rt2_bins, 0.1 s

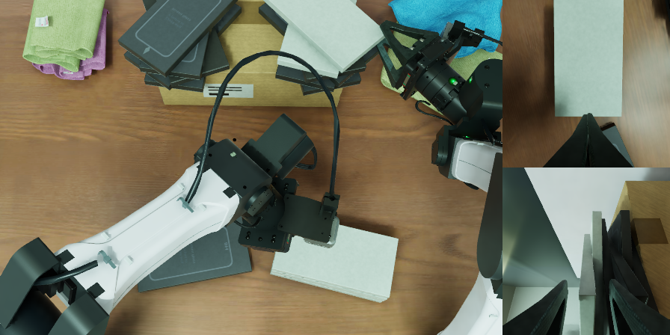R 509 -197 200, 77 64 0, 0 -1 -100, 38. L 218 -43 121, -11 -39 -92, -97 24 1, 0. Camera 32 11 904, 35 0 -94, 0 -100 0

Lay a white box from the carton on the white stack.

0 128 132 128 128 128 130 147 128 128 128 128 128 128 255
